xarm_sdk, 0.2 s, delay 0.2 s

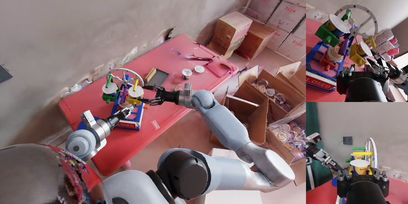R 396 -336 239, 75 65 -11, 66 -75 -1, 73. L 368 -267 219, 31 -86 -40, -49 -51 71, 32. Camera -22 -100 883, 44 -33 -83, -59 -81 0
right.set_servo_cartesian([396.4, -335.8, 239.1, -177.0, -83.8, 38.2])
right.set_gripper_position(596)
left.set_servo_cartesian([368.2, -266.7, 218.6, 119.4, -35.3, 1.9])
left.set_gripper_position(260)

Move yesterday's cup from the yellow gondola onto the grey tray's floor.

right.set_servo_cartesian([402.6, -329.1, 237.5, -176.8, -83.6, 38.0])
right.set_gripper_position(604)
left.set_servo_cartesian([370.3, -271.5, 217.3, 119.3, -35.5, 1.6])
left.set_gripper_position(261)
